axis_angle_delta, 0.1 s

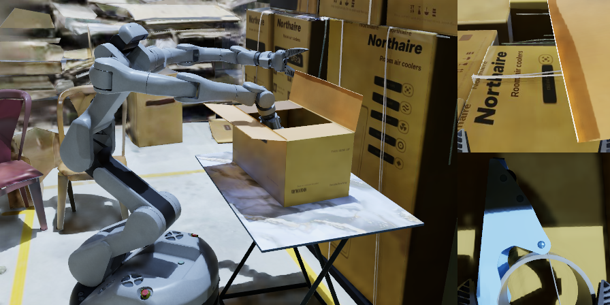R 561 275 65, 18 36 -92, 74 56 37, 110. L 579 580 437, 96 -29 0, 1 0 -100, 119. Camera 1021 -1668 825, -32 88 -34, 94 34 0

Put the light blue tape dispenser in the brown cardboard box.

right position: -0.2 -0.1 -0.4; rotation: -0.09 0.98 -0.18 0.4; gripper: 7.0
left position: 0.0 0.0 0.0; rotation: 0.05 -0.58 -0.81 0.1; gripper: 11.9
